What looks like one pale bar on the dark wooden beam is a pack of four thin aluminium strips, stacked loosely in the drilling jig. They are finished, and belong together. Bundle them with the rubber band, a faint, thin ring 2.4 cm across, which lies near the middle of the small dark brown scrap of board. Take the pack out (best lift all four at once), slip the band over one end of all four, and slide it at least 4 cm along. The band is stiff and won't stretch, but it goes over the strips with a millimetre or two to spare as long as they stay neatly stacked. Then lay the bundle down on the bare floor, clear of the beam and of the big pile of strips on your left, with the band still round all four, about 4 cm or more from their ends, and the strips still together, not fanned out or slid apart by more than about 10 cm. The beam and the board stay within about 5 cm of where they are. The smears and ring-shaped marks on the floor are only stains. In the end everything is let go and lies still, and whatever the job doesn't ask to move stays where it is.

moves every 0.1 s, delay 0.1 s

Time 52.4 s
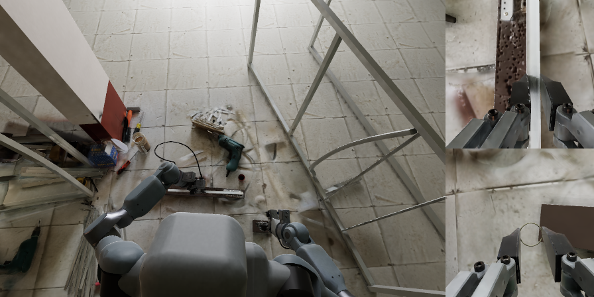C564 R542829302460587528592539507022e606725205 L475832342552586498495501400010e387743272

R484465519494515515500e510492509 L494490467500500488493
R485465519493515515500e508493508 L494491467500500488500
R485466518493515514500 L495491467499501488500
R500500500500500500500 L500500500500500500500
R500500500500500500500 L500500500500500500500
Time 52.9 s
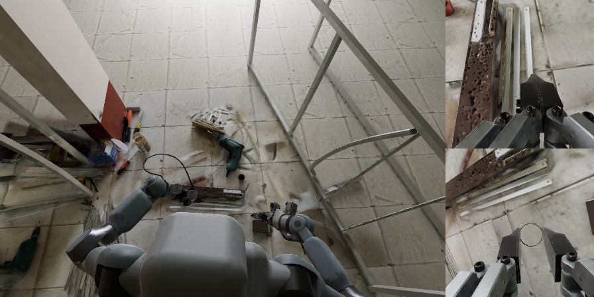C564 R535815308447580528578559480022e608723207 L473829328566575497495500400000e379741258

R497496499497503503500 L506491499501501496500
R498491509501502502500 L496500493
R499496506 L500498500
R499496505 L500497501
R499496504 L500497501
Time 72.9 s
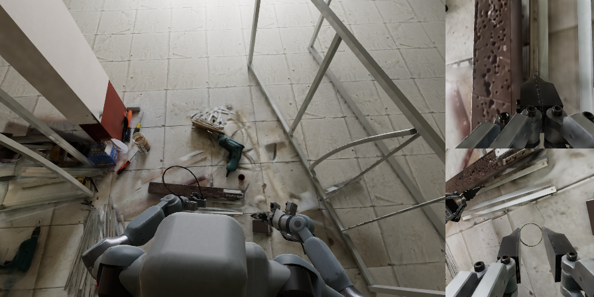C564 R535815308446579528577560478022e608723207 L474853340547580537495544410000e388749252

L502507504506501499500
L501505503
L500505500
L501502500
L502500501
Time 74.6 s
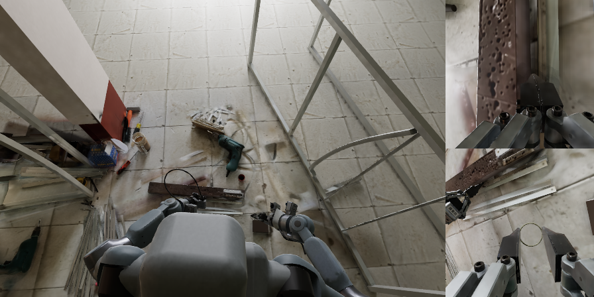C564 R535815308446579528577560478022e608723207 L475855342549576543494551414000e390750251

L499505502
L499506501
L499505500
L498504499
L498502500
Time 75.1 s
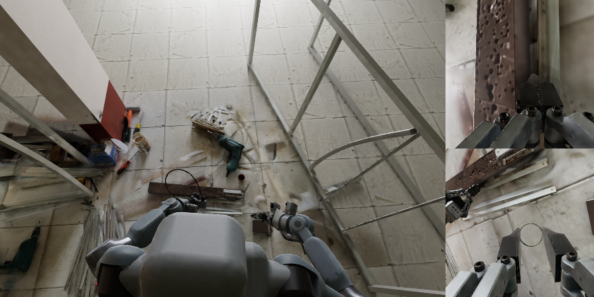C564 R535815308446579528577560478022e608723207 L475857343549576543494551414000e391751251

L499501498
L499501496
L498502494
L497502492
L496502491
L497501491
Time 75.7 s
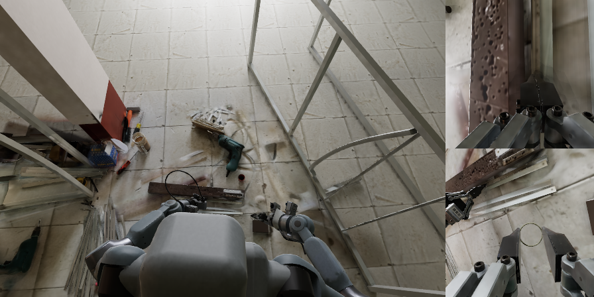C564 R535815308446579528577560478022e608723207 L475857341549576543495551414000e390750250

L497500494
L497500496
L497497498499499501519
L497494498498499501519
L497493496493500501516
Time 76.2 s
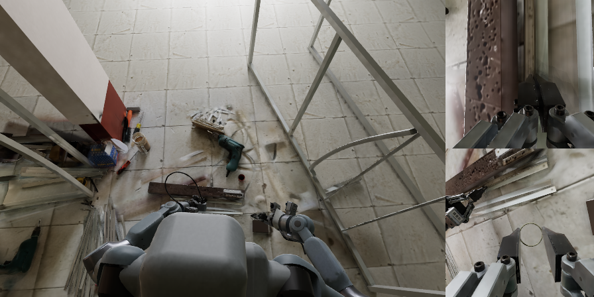C564 R535815308446579528577560478022e608723207 L475856339548577542495551414009e389750249

L496494494488500501500
L496493495486500501500
L496495495484500501500
L496497496487499501500
L496498501492499501500
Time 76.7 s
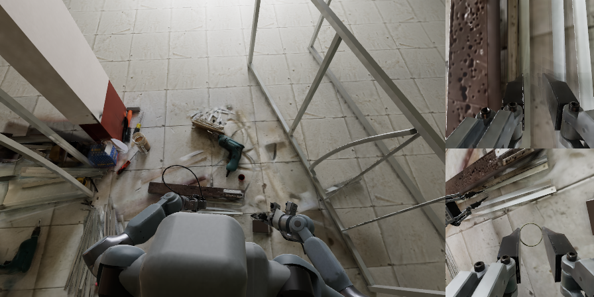C564 R535815308446579528577560478022e608723207 L475854334547585523493529404019e389749254

L498500499496500500500
L498501501
L498502499
L498501499
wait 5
L499502501498500501500
L499502502496500501500
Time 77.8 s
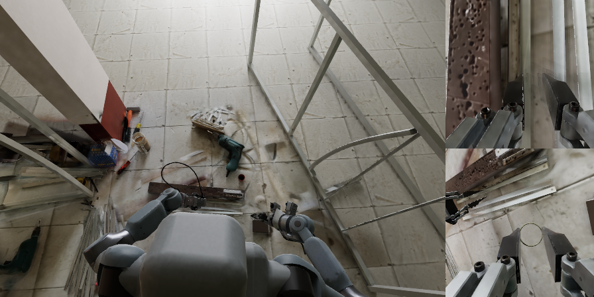C564 R535815308446579528577560478022e608723207 L474854333547587518494523403019e390749257

L501502506492500500500
L502503508488500500500
L501503510490499501500
L501503510493499501500
L501505504496500500500
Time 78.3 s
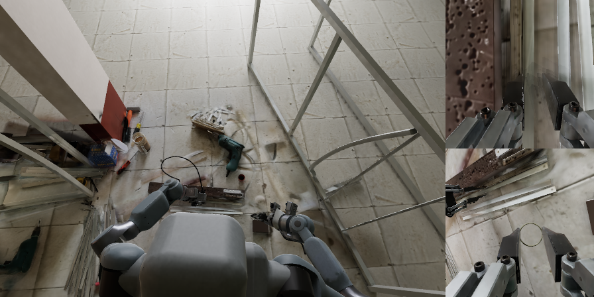C564 R535815308446579528577560478022e608723207 L474856335545589504494508400019e394750265

L501505503
L501504500
L503503500
L503502501
L502501502
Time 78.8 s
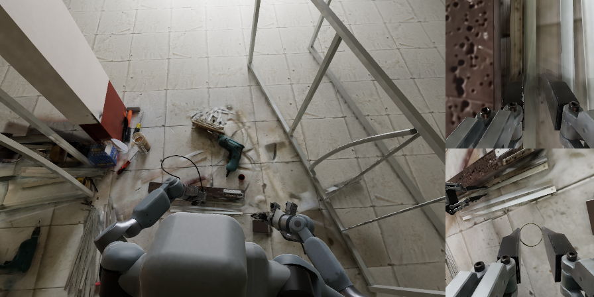C564 R535815308446579528577560478022e608723207 L474858336545589502494505400019e396750267

L502501502
L502501501
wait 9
L500501498
L501501496
L501501494
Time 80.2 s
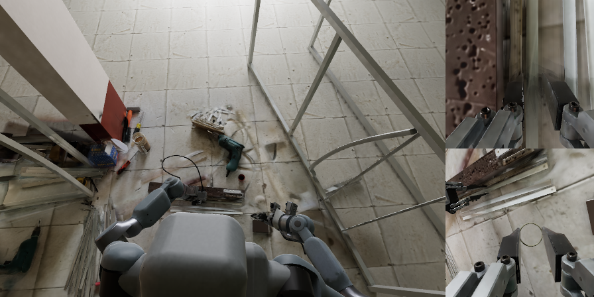C564 R535815308446579528577560478022e608723207 L474858336546589502494506400019e396751267

L500501491
L499501490
L498501490
L497501491
L497500492
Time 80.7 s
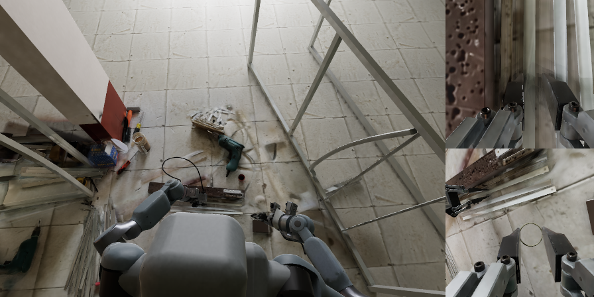C564 R535815308446579528577560478022e608723207 L475858333546589503494506400019e395751265

L497499494
L498495497
L499491500
L500489504501500500482
L500489508503500500482
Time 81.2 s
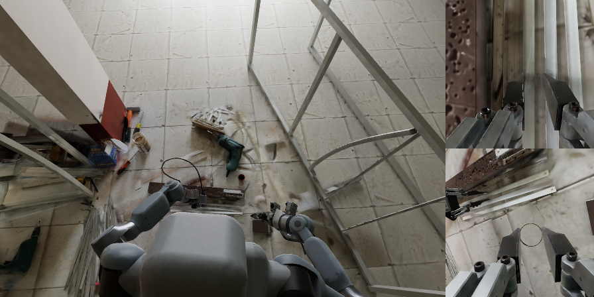C564 R535815308446579528577560478022e608723207 L474856332545589502494505400015e394750264

L499493511503500500489
L499497513503500500500
L499500514
L500502513
L500502510
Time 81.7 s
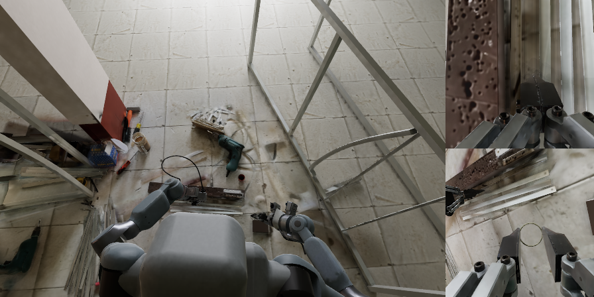C564 R535815308446579528577560478022e608723207 L474855336545589505494509401000e394750265

L499501507
L500499503
L501499502
L501498501
L501498501
L501498501
L501498501
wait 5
L500500501
L499501501
L498502502
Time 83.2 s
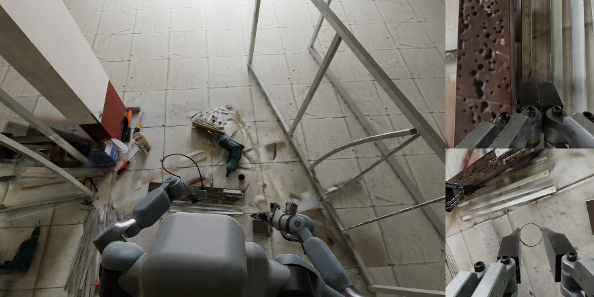C564 R535815308446579528577560478022e608723207 L474855339545589506494510401000e395750267

L498504502499500500500
L499505502
L499505502
L499506500
L499506500
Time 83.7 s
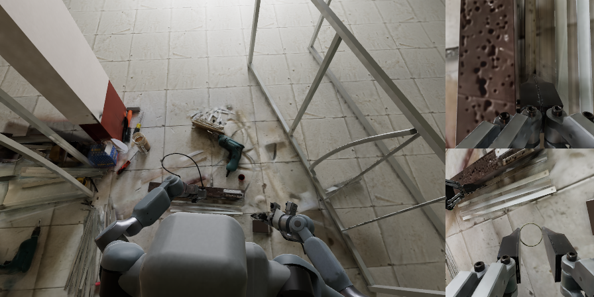C564 R535815308446579528577560478022e608723207 L474857340546589505493509401000e396750268

L500505499
L499503500
L500502500
L500502500
L500502499
L499502499
L499502499
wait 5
L499502499
L499502498
L499503497
L499503494
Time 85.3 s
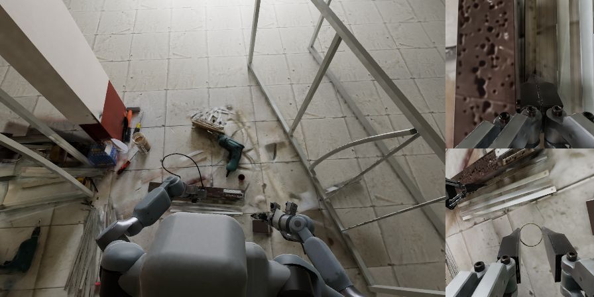C564 R535815308446579528577560478022e608723207 L474858340546589505494509401000e397751268

L499503491
L498503489
L497503487
L496503488
L496503490
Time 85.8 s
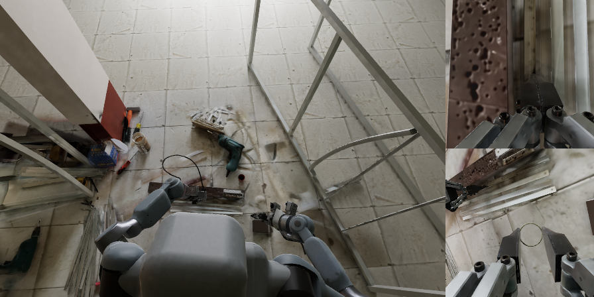C564 R535815308446579528577560478022e608723207 L475858338546588506494510401000e396751266

L496503493
L496503494
L496503495
L496503495
L496503495
L496503495
L496503495
L496502495
L496502495
L496503495
L496503496
L496503496
L496502496
L496502496
L496503496
L496503496
L496502496
L496502496
L496502496
L496500496
L496499496
L497497497
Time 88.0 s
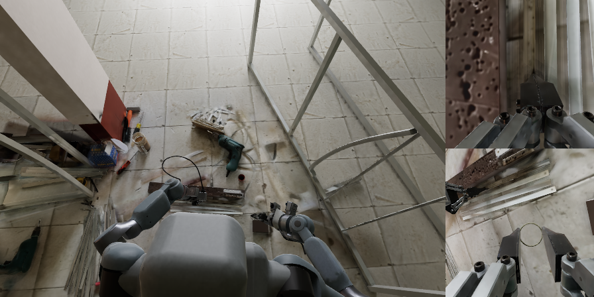C564 R535815308446579528577560478022e608723207 L474858337546589506494510401000e396751266

L498495498
L499494500499500500518
L502493502500500499518
L504493505500500499515
L505494507499501499500
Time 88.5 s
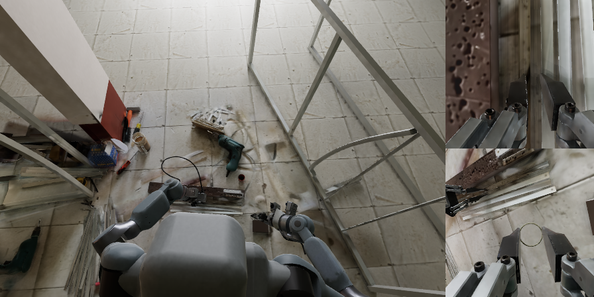C564 R535815308446579528577560478022e608723207 L473857335545589504493508401016e395750265

L505495507
L506495506
L505496503
L504496503
L504496503
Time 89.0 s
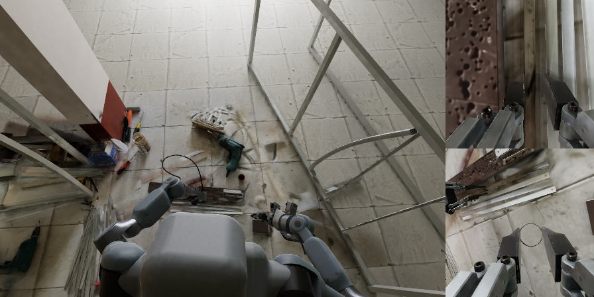C564 R535815308446579528577560478022e608723207 L474856336545589503493507400018e396750267

L503497503
L503497503
L502498502
hold
hold
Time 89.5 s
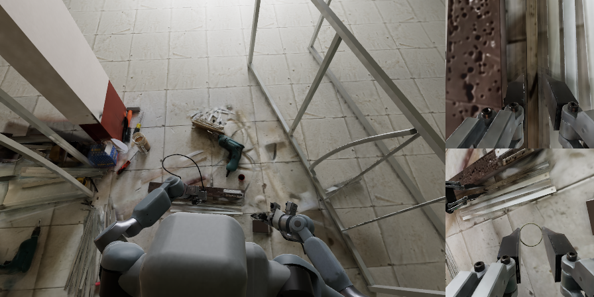C564 R535815308446579528577560478022e608723207 L475856337546589503493507400018e396750267

hold
L500500498
L499500496499500500500
L498500492498500501500
L496501489497500501500
L495502488497500500500
L495503488497500501500
L496503492
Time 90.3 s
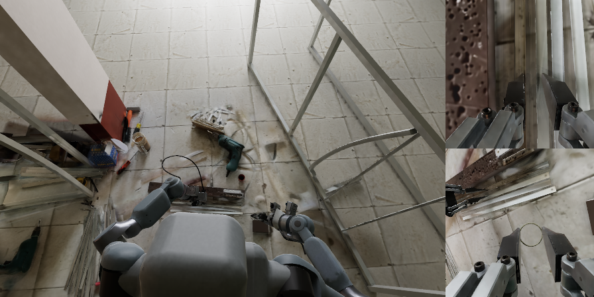C564 R535815308446579528577560478022e608723207 L474856333545589499493503400018e395750266

L497502495
L497504496
L497505497
L497506499
L498507498
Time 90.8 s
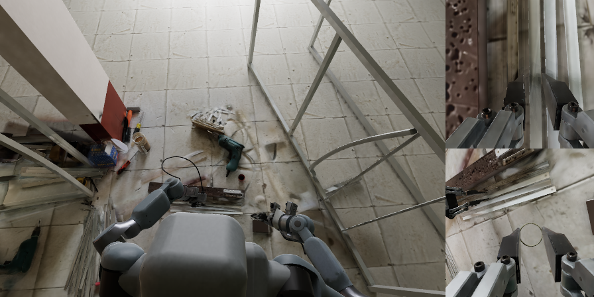C564 R535815308446579528577560478022e608723207 L474856332545589498493502400018e395750266

L499505499
L499504499
L499503499
hold
hold
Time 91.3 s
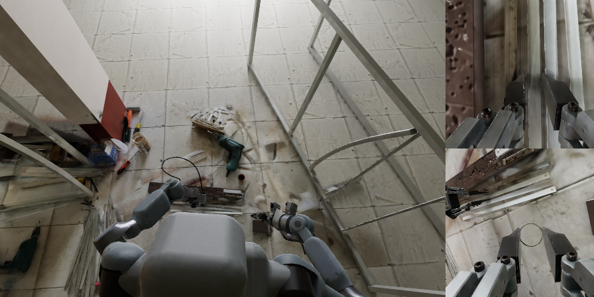C564 R535815308446579528577560478022e608723207 L474858332545589498493502400018e396751266

hold
L500501500500500500483
L500501500499500500483
L499501500499500500490
L499501499500500500491
L499501498500500500491
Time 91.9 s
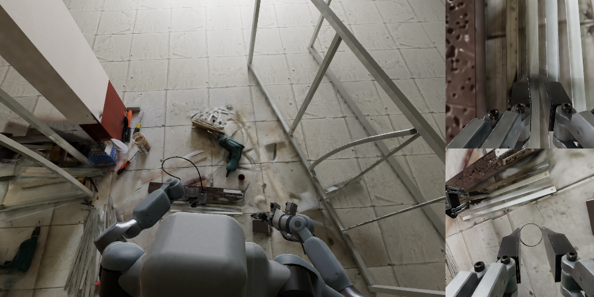C564 R535815308446579528577560478022e608723207 L474858332545589498493502400011e396751266

L499501498
L498501498
L498501499
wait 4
L499499499
L499498499
L500495501
L501492503
L504492508
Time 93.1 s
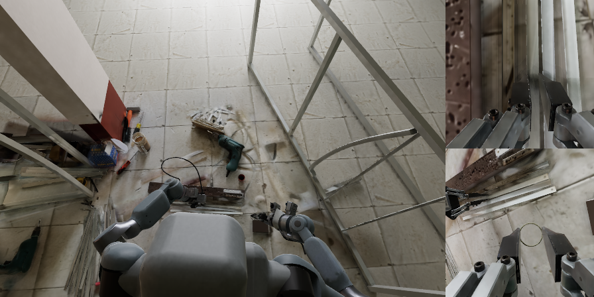C564 R535815308446579528577560478022e608723207 L473858331545589497493501400011e395750266

L506492513
L507493516
L508495516
L507497513
L506498510
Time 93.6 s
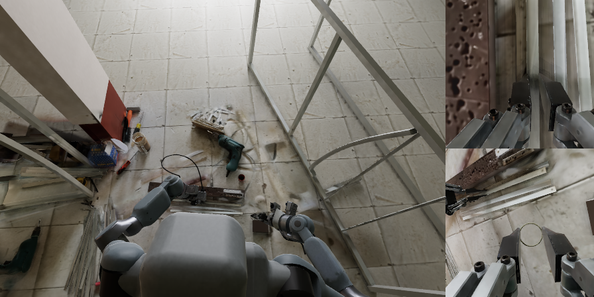C564 R535815308446579528577560478022e608723207 L473857335544590497493501400011e396750268

L506499507
L506499505
L506499504
L505500504
L505499504
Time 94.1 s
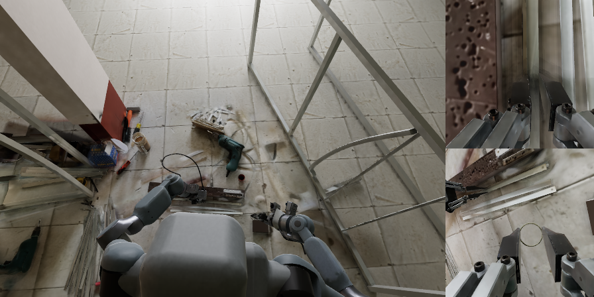C564 R535815308446579528577560478022e608723207 L474857336545589497493501400011e398750269

L504499503
L504499503
L504499503
L504499503
L503499502
L502499501
hold
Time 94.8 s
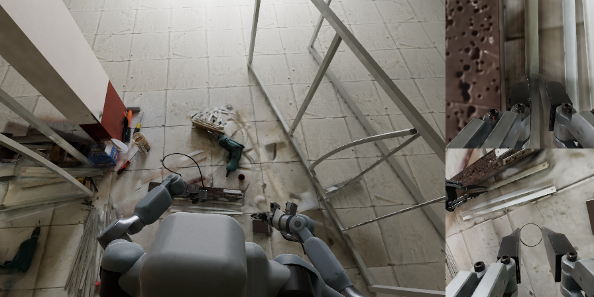C564 R535815308446579528577560478022e608723207 L474857337545589498493501400011e398751270

hold
L501499501500500500514
L501499501500500500509
L500499500500500500507
L500499501
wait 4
L500500500
L500501500
L500502500
L500503500
L500503500
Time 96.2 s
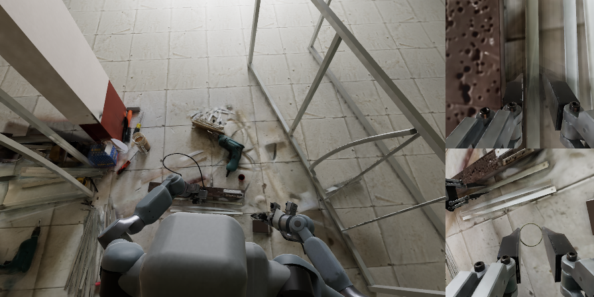C564 R535815308446579528577560478022e608723207 L475858337545589498493501400020e398751270

L500502501
hold
hold
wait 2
L500501500500500500481
L500501499500500500481
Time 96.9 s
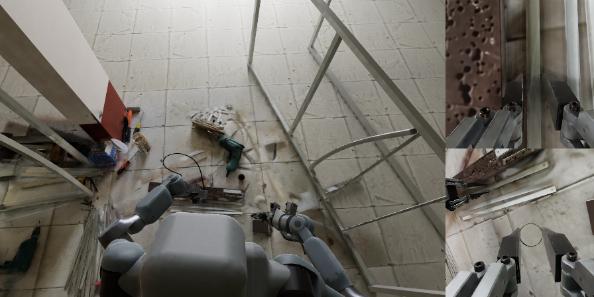C564 R535815308446579528577560478022e608723207 L475858337545589498493501400016e399751270

L500501499500500500489
L500501499500500500490
L500501499500500500490
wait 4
L500499499
L500497499
L499495498
L499492497
L498492494
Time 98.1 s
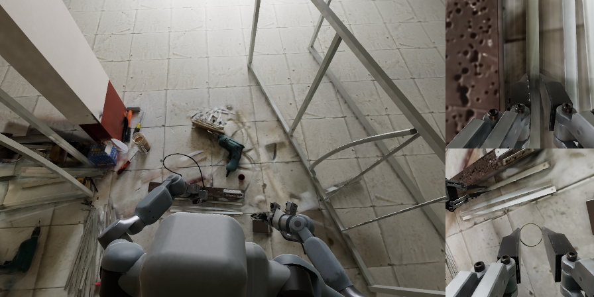C564 R535815308446579528577560478022e608723207 L475857336545589498493501400011e398751269

L499494491
L498496488
L499497488
L499497488
L499497489
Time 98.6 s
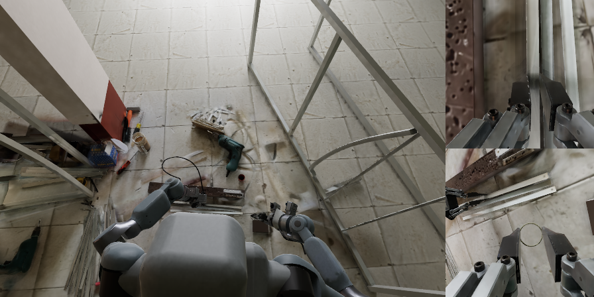C564 R535815308446579528577560478022e608723207 L474856330545589498493501400011e395750265

L498498492
L499498495
L499500499
L499501501
L499501502
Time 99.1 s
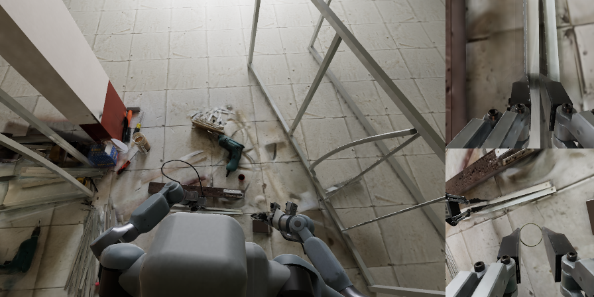C564 R535815308446579528577560478022e608723207 L474857327545589498493501400011e393750262

L500501502
hold
hold
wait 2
L500499501500499500514
L500499501500499500509
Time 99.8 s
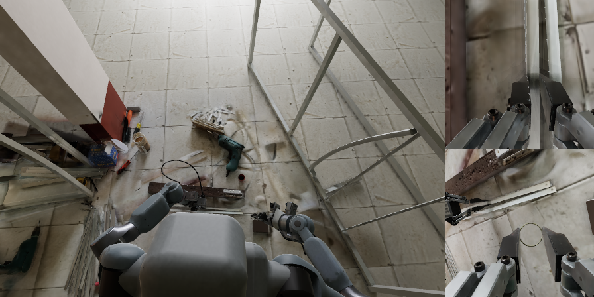C564 R535815308446579528577560478022e608723207 L473857327545589498493501400012e393750263

L500499501500499500506
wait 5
L500501500
hold
L500502499
L500503499
L500503499
L500503500
